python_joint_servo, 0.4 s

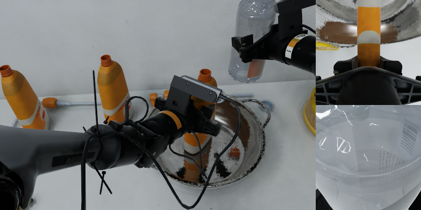R joints 11 109 -75 -31 -14 25, 554 -163 227, 89 32 -31, 34 -94 3, 73. L joints -37 115 -67 2 -23 -2, 447 -44 130, 73 -56 -39, 61 79 0, 37. Camera 40 32 548, 70 4 -71, -1 -100 -7
right.servo_j([0.184, 1.906, -1.309, -0.549, -0.240, 0.438])
right.gripper.move(0.073)
left.servo_j([-0.648, 2.007, -1.167, 0.033, -0.410, -0.032])
left.gripper.move(0.037)

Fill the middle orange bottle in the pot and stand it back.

right.servo_j([0.181, 1.908, -1.329, -0.768, -0.189, 0.689])
right.gripper.move(0.032)
left.servo_j([-0.585, 1.741, -1.077, 0.103, -0.365, -0.094])
left.gripper.move(0.000)
